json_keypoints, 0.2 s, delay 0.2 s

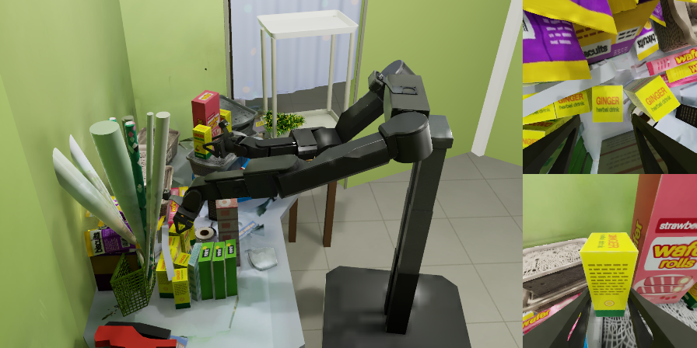R 692 -126 207, 94 -29 -18, -30 -95 0, 47. L 696 258 116, 39 -1 -92, -7 -100 -2, 70. Camera 230 1564 1254, 12 -82 -56, -99 -15 0
{"right": {"points": [579.2, -90.7, 228.5, 701.8, -94.2, 206.8, 681.8, -157.8, 206.5]}, "left": {"points": [649.5, 259.3, 226.6, 692.9, 212.8, 115.3, 699.5, 302.4, 116.8]}}

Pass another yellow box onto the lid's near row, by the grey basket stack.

{"right": {"points": [582.4, -94.7, 228.3, 704.0, -101.0, 206.5, 686.3, -158.0, 206.2]}, "left": {"points": [649.5, 259.1, 224.2, 693.1, 215.1, 113.3, 699.1, 298.5, 114.1]}}
